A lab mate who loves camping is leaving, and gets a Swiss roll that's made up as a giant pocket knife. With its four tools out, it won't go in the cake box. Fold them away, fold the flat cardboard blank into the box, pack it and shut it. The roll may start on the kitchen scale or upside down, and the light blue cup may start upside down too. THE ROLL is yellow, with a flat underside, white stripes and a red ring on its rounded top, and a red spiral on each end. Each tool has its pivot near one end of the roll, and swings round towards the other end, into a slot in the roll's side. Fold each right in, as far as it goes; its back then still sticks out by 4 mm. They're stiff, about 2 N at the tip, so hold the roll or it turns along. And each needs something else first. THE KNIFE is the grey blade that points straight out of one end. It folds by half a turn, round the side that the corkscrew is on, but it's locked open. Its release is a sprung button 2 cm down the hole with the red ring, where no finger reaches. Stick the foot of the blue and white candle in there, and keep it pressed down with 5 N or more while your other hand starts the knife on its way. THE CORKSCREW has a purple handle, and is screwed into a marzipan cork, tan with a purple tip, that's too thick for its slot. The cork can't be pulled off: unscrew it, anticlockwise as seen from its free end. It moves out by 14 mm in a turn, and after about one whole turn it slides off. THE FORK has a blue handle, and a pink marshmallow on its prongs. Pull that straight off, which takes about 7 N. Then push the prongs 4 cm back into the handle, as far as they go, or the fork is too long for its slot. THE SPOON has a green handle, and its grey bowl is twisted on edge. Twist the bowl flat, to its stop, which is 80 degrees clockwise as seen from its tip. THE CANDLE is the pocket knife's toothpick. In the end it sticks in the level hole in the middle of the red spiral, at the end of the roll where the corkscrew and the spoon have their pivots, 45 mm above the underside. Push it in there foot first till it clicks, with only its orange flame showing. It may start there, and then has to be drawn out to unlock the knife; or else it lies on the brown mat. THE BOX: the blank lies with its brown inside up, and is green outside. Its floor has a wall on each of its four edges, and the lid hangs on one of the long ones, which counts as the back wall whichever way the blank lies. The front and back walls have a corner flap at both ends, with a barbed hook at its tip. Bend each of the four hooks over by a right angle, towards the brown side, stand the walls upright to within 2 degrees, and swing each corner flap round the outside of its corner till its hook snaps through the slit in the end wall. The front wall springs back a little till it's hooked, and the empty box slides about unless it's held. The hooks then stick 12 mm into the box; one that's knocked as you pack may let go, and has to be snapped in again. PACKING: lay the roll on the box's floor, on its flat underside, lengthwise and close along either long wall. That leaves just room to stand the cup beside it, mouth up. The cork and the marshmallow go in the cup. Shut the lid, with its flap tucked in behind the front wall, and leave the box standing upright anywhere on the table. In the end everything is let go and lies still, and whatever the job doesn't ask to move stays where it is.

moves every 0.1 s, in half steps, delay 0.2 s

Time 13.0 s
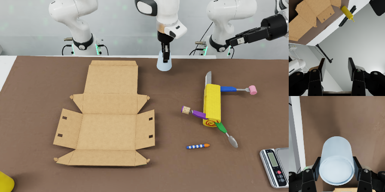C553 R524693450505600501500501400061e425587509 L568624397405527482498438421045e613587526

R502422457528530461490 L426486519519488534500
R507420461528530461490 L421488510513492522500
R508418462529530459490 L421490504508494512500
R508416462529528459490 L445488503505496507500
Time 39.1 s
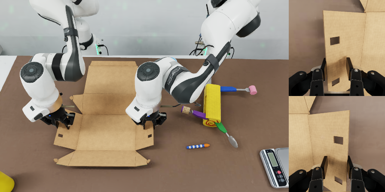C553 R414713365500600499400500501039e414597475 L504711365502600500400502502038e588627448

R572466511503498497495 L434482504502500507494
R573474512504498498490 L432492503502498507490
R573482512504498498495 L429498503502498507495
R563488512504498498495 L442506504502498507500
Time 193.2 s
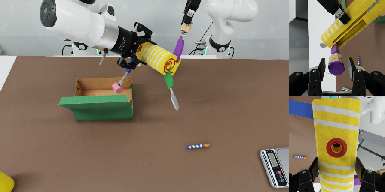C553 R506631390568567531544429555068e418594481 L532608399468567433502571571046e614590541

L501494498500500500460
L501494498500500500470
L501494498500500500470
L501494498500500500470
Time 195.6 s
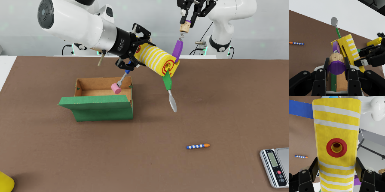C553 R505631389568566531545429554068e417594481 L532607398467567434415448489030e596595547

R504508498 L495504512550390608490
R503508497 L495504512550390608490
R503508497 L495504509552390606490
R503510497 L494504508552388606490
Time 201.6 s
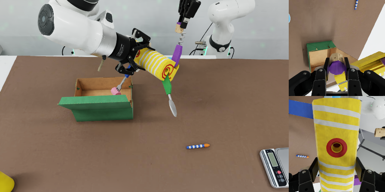C553 R504634387568567531544429555068e419595479 L533628423475586455517458411030e580610563

L502564538509522476490
L502566538511524478490
L502570541514526478490
L501580548515530476490
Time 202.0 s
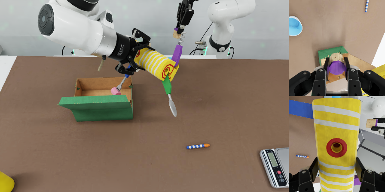C553 R504634387568567531544429555068e419595479 L533639429479591463505464407030e581611564

L499562536511524481490
L498566537513526482490
L496570539515530482490
L495582546520534480490
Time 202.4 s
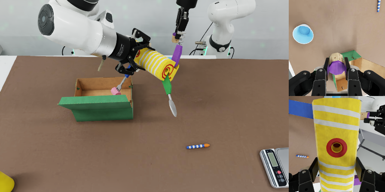C553 R504634387568567531544429555068e419595479 L533649434483594471494470405030e582611565

L494564535517528483490
L492566538517528483490
L491570539520532483490
L490580546521534481490
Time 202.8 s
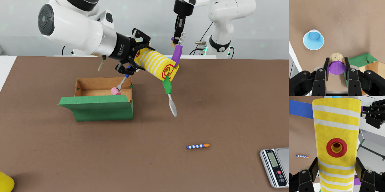C553 R504634387568567531544429555068e419595479 L533659440487597479483477404030e583611565

L490564536519530484490
L490566536519530484490
L489570538519532484490
L489576541521532484490
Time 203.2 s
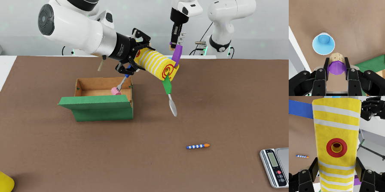C553 R504634387568567531544429555068e419595479 L532669445492599488473487405030e584609563

L490560534516528487490
L489554525511522491490
L491546516508520494490
L491546511505518494490
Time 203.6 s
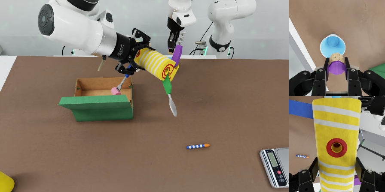C553 R504634387568567531544429555068e419595479 L532679450497600497464496407030e584607561

L489540507503516497490
L488534505501516498490
L486530504501514498490
L483526504500514500490
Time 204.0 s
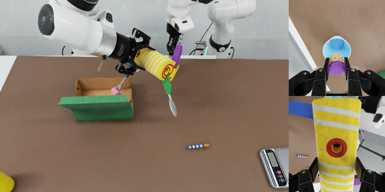C553 R504634387568567531544429555068e419595479 L533685451500600500462500407030e584606559

L482526503500514500490
L481524505500514500490
L481524505500514500490
L481522505500512503490
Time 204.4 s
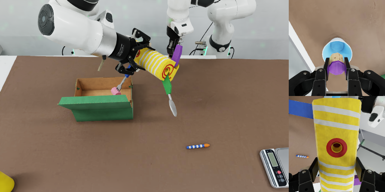C553 R504634387568567531544429555068e419595479 L533689451501600500461500408030e584605559

L479516503500512503490
L478510505500512503490
L476506506500512503490
L475506505500512503490
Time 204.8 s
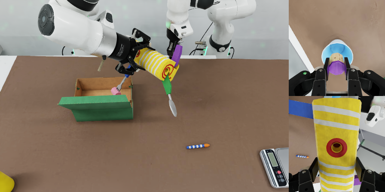C553 R504634387568567531544429555068e419595479 L534691451502600500461500408030e584605558

L475504505502512504490
L476504506502512504490
L476504506502512504490
L476504506502512504490
L476504506500512503490
L476504506500512503490
L479504506500510503490
L482504506500510503490
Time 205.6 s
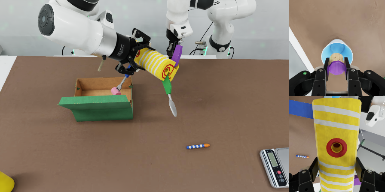C553 R504634387568567531544429555068e419595479 L533692451501600500460500408030e584605558

L485502503502508501490
L485502503502508501490
L486502504502508501490
L486502504502508501490
L485502503500508503490
L485500503500508503490
L485500503500508503490
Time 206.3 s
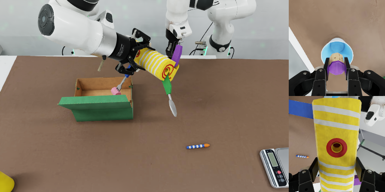C553 R504634387568567531544429555068e419595479 L533692451501600500460500409030e585604557

L486500504502508501490
L486500504502508501490
L486500504502508501490
L486500504502508501490
L486500504502508501490
L486500504500508500490
L490500502
L494498500
L500496497
L501494496
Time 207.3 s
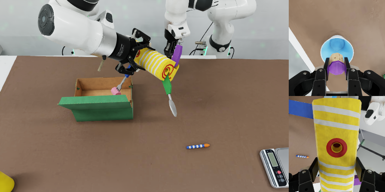C553 R504634387568567531544429555068e419595479 L531693452499600501457500410030e586603556

L501494496
L501494496
L503496497
L503496497
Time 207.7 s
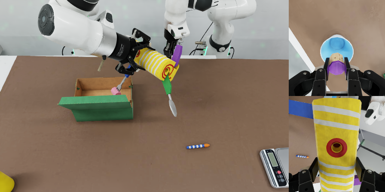C553 R504634387568567531544429555068e419595479 L530693452499600501457500410030e586603556

L503498497
hold
L501510498
L501524498
L501536498
L504546498
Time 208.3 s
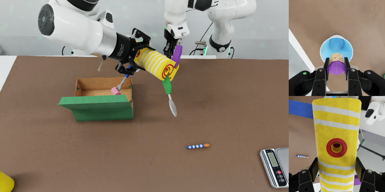C553 R504634387568567531544429555068e419595479 L530693452500600500456500410030e586602556

L507550498
L507552498
L505550497
L505550497
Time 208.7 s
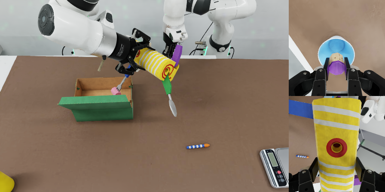C553 R504634387568567531544429555068e419595479 L530698452501600500455500411030e586601554

L504536495500494503490
L501524496502494504490
L501514496502494504514
L501508496500494503506
